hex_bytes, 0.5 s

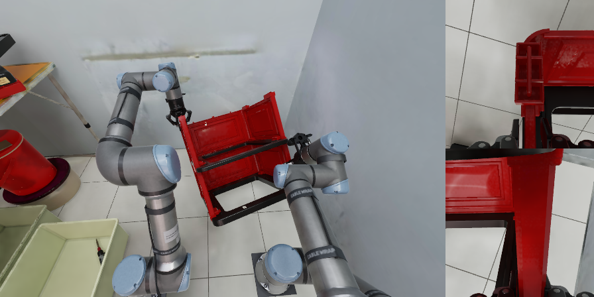R 303 683 523, -16 90 40, 93 0 37, 26. L -228 632 749, 10 96 -25, 93 0 37, 26. Camera 1062, -1 73 68, 100 1 0

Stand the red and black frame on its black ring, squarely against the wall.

76583F8C07D4935871FFE7FD8FF71581D92D87FFFF
